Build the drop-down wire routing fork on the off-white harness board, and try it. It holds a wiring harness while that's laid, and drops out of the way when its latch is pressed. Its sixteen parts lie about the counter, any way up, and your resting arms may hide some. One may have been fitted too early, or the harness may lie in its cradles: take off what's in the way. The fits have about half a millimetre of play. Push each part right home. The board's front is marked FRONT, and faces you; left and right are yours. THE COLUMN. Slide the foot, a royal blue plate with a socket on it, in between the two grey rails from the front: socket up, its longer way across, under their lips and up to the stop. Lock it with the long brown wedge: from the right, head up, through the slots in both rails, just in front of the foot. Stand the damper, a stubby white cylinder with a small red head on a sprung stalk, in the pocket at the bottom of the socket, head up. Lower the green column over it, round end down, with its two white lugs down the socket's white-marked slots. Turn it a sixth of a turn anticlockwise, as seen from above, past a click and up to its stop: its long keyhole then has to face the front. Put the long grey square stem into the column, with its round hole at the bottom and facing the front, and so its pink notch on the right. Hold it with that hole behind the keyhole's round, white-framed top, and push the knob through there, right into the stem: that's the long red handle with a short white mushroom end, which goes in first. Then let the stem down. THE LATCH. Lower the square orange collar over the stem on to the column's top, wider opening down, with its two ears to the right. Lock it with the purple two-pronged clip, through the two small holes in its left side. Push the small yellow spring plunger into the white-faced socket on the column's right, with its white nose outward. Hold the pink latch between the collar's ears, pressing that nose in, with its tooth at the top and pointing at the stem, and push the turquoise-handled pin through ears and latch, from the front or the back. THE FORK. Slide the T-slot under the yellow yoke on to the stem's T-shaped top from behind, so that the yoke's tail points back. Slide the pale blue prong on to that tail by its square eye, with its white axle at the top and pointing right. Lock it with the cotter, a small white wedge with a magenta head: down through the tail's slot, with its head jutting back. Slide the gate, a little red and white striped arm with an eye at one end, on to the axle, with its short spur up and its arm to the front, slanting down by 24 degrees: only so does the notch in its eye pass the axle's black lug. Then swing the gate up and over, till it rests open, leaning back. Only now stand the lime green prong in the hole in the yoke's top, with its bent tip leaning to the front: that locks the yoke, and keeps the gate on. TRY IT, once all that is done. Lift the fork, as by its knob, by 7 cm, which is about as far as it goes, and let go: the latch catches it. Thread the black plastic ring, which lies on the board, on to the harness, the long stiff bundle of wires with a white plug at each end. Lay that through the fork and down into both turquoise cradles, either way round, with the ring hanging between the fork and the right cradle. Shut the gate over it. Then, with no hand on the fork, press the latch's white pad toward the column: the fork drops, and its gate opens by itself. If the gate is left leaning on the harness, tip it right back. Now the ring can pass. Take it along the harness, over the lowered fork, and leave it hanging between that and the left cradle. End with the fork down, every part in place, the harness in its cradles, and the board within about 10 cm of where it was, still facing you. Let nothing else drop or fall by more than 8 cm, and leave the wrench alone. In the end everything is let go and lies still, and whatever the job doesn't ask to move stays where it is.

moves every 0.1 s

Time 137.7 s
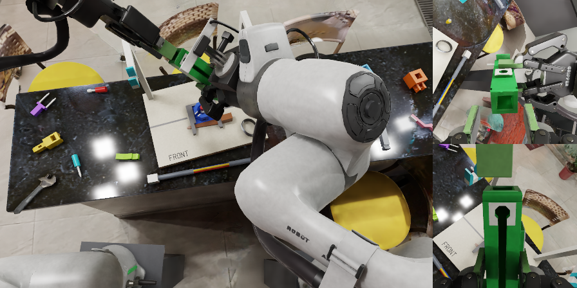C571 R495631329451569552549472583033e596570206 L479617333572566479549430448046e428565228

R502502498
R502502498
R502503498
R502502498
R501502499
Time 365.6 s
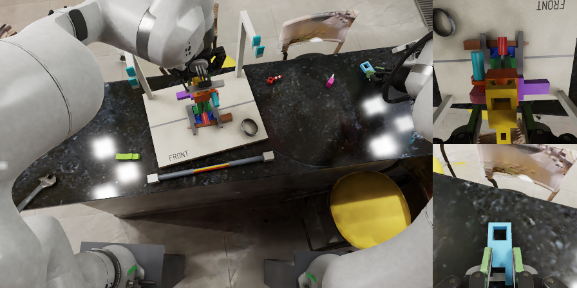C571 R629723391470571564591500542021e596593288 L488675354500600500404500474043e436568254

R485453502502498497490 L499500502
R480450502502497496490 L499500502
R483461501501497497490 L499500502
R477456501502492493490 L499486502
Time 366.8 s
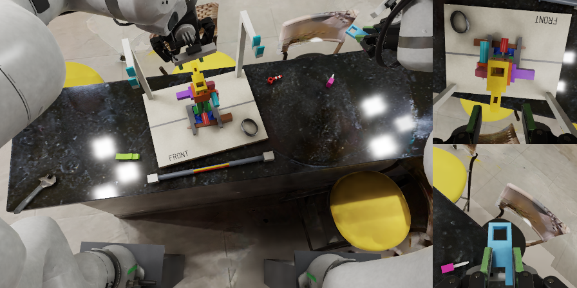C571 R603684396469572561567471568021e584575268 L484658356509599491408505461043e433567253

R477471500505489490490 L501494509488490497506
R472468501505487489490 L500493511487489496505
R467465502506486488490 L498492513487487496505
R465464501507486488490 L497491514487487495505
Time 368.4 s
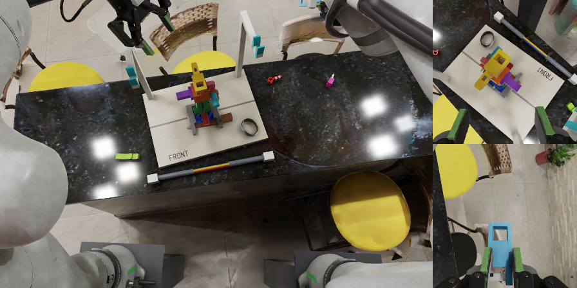C571 R561651398469574559500438578021e576568251 L469648362547583470445500416071e435571265

R465479497506488489490 L488485502491487492500
R463479497506488489490 L486484500491487491500
R462480497506488489490 L485483499492486490500
R465482497505490490490 L487484498492488490500
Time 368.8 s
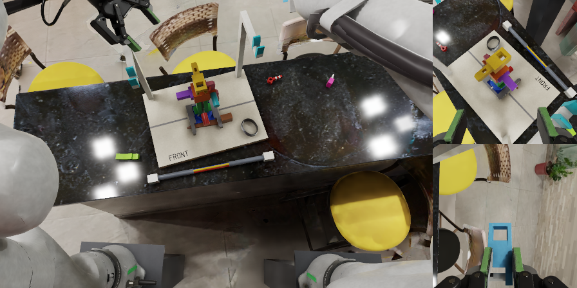C571 R548645397470574560480434572021e575568248 L462644363557577471458497409073e433571265

R463483497506489490490 L484483495492487488508
R462483497506488489490 L482481493492485487508
R468486498505490491490 L485482493493487488506
R466488498505489490490 L484482491493486486500
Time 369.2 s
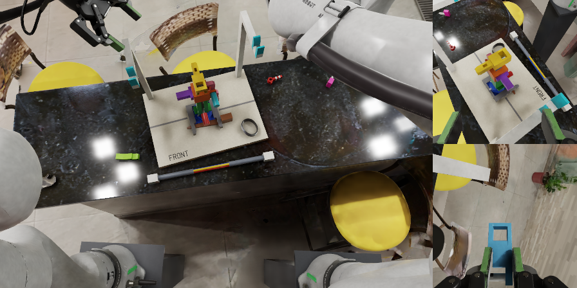C571 R536641396471574560462433564021e574567247 L454641362568570476472494404081e429570264

R464489498506487488490 L485483491493485485500
R472491500505490491490 L491487492494488487500
R470492500505490490490 L490490492494487486505
R468493500506488488490 L490492492494485484505
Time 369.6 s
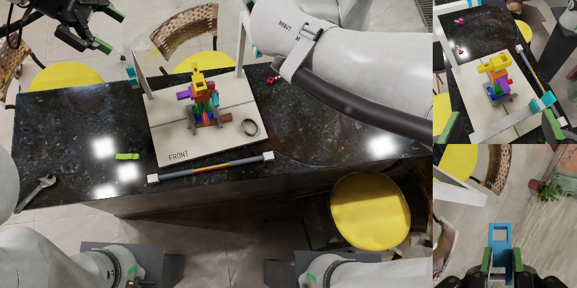C571 R526639394473574561445436553021e573567246 L448640360578560483486490402083e424569260

R464496499506487487490 L490498492493482481500
R461498499506486486490 L489502492493480480500
R461503500506486486490 L492509493494480479500
R463507501507485486490 L495513494494480480500
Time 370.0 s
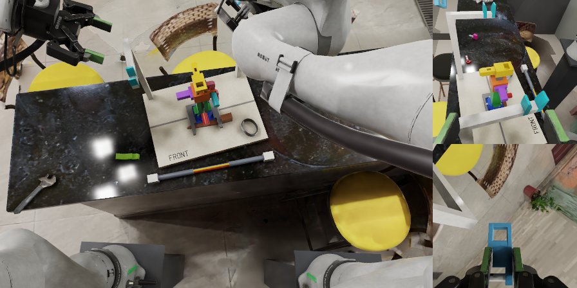C571 R514639390475574562426444537021e571567246 L443643357589544494502483401085e421568257

R463513501507485485490 L499518496495481481500
R463517501507485484490 L501521497496482482500
R464523499507485484490 L502524498497483482500
R464527499507484484490 L503527499498484483500
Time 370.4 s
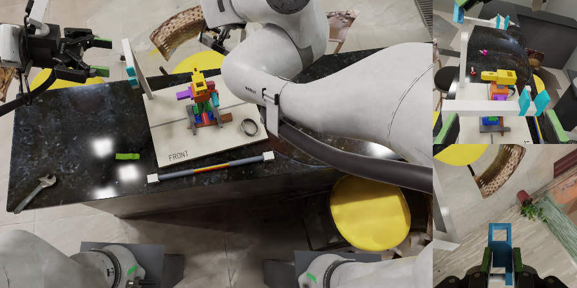C571 R502644387477573564411457517021e569568249 L443651353596528507515473405085e419568257

R466530498507484484490 L502532501498484484500
R468533497506484484490 L502536502498485485500
R479523501504490490490 L500525505500489490500
R481522501504491490490 L499524505500490489500e509510529
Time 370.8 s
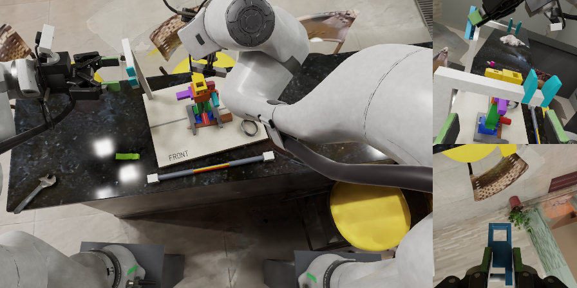C571 R492653382478573565404472498021e567570253 L445661351597515519524465409085e421570262

R481521501506489488490 L499522505500490487500
R480523498507488485490 L499524505500488485500
R479525497506487485490 L499528504499487484500
R482523497506488486490 L499529504498487484500
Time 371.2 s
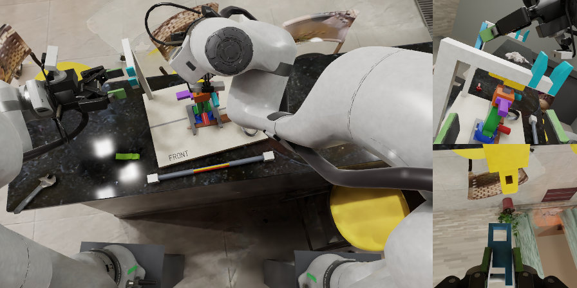C571 R486661376479572566402489481021e565570255 L446668350595502530528457414085e423573270

R486520498505490487490 L499528505498487484500
R492516497504495491490 L497524506499488485500
R496513497503499495490 L496519507500489488500
R501511497502502497490 L495514508500490490500
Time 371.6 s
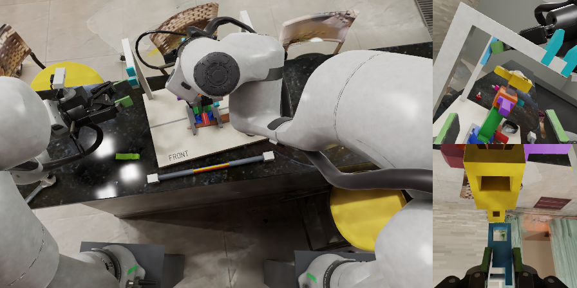C571 R481666372478571567404498470021e563571256 L447676349591491540530448420085e425578280

R504509498501504499490 L495509509501492492500
R506506501500504499490 L494504509503494495500
R508503502500505499490 L494501509504495497500
R510501501500505499490 L493499510505496498500
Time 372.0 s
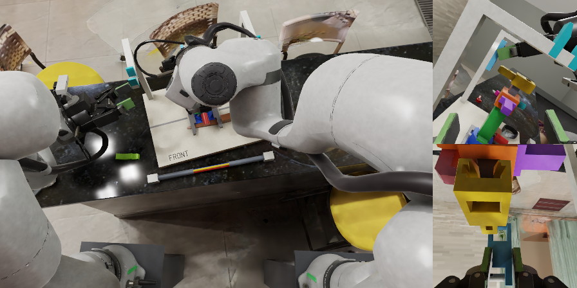C571 R480668369478571567405499470021e563571255 L447678348589487544530444423085e425581284

R511500500501505500490 L494498510505497499500
R512499498501505500490 L494498509505497500500
R512498497501505500490 L494498509505497500500
R512496498501505500490 L495499508504498500500
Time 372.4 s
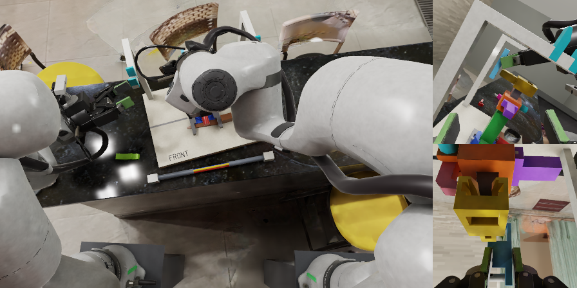C571 R481670367478571567405499470021e563571255 L446677350588485545531446422085e425581284

R512495500501505500490 L497500506
R511494503501505500490 L498501504
R511495505501505500490 L499501502
R510495506501505500490
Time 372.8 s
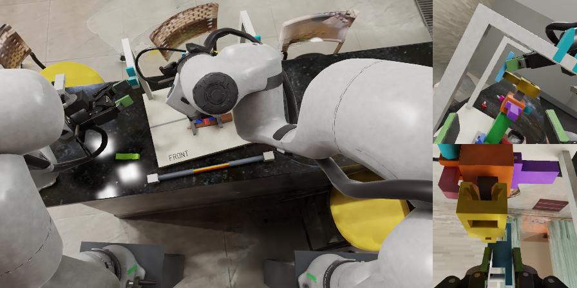C571 R481670366478571567405499470021e563571254 L446677351588485545532447421085e426582285

R510495506501505499490
R508496505501504499490
R505497503
R502498501
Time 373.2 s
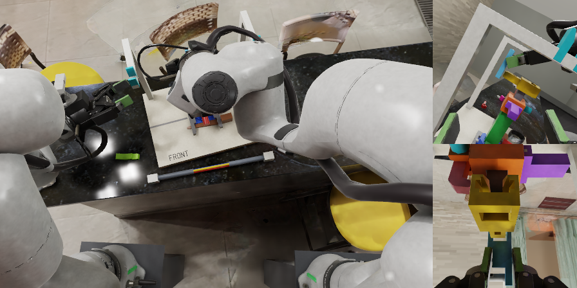C571 R483668367481571568404500474021e563570253 L445678351588485545532448421085e426583286

hold
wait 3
R500501499
R501501498
R501501498
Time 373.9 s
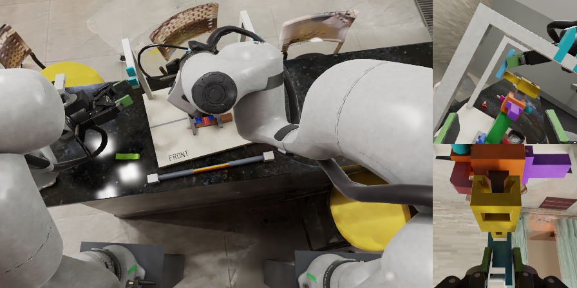C571 R484668367482571568403500474021e564570253 L445678351588485545532448421085e426583286

R501501497
R500500497
R500499497
R500499497
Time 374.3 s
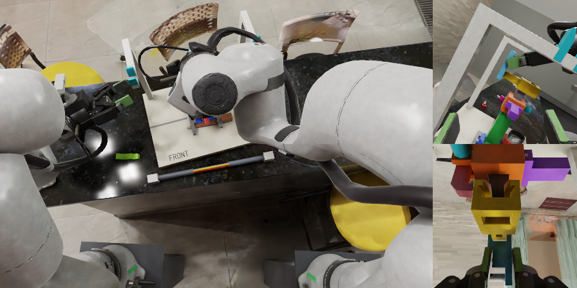C571 R484669367482571568403500474021e564570253 L445678351588485545532448421085e426583286

R501499496
R501499495
R501499494
R501499496
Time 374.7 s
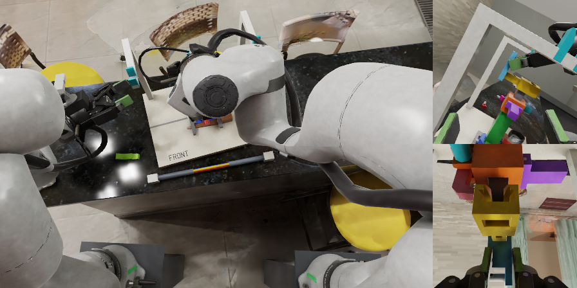C571 R484669365482571568403500474021e564570252 L445678351588485545532448421085e426583286

R501499497
hold
hold
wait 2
R500500500498499499490
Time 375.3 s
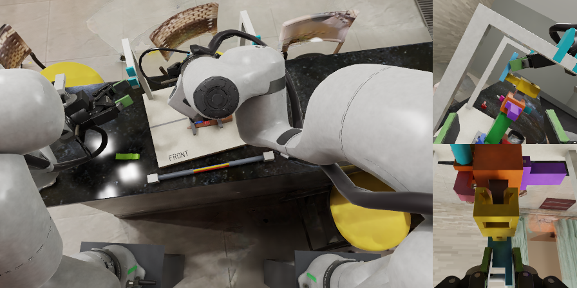C571 R484669365482571568403499475021e564570251 L446677351588485545532447421085e426582286

R499500500496499499490
R501500493496499499490
R502500487497499499490
R503501486
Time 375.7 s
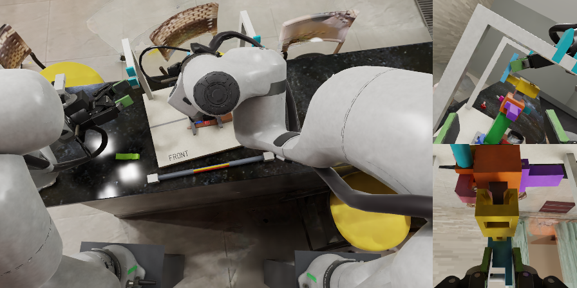C571 R485669364482573566403499475021e565569250 L446677351588484545531447421085e426582285

R503500485
R503500486
R502500487
R501500489
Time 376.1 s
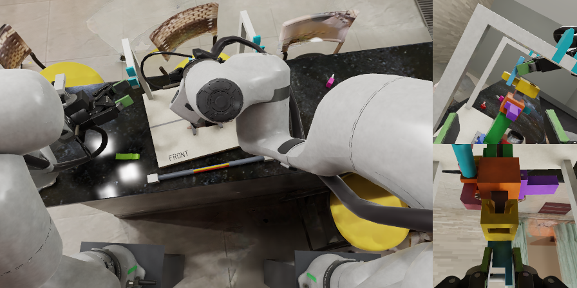C571 R486669360482573565403499475021e566568248 L446677351588484545531447421085e426582285

R501500489
R501500489
R502500489
R501500492
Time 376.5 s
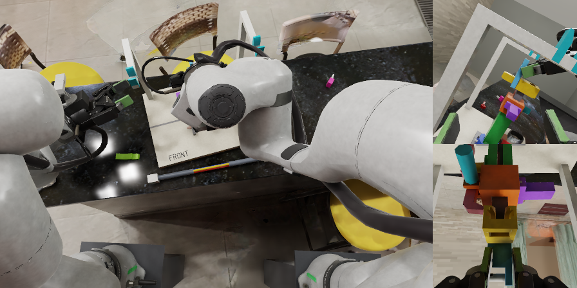C571 R487669357482574565403499474021e567568246 L446677351588484545531447421085e426582285

R500500494
R500501497
R499501498
R499501498
R499501498
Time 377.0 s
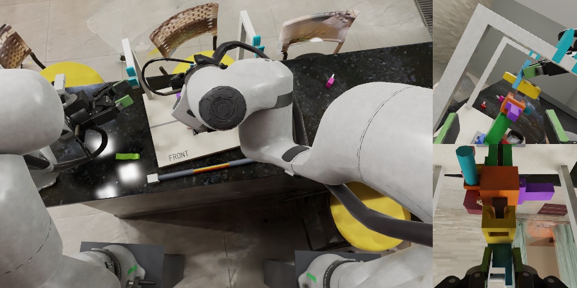C571 R487668357482574565403499474021e567568245 L446677351588484545531447421085e426582285

R500501498
hold
hold
hold
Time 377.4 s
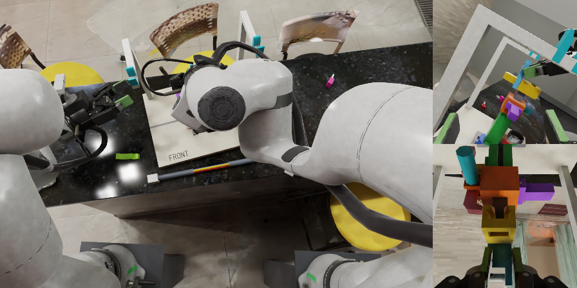C571 R487668357482574565403500474021e567568245 L446677351588484545531447421085e426582285

hold
hold
hold
R500501499500499500514
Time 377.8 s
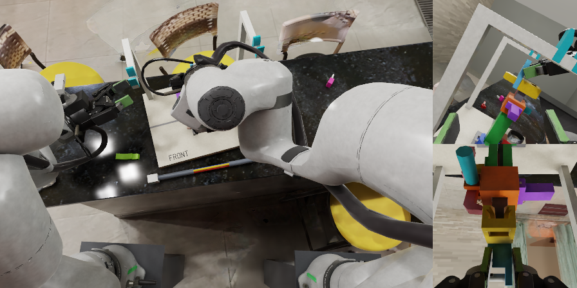C571 R487668357482574565403499474021e567568245 L446677351588485545532447421085e426582285

R499501499500499500514
R500501499500499500514
R500499501500500500507
R500496504
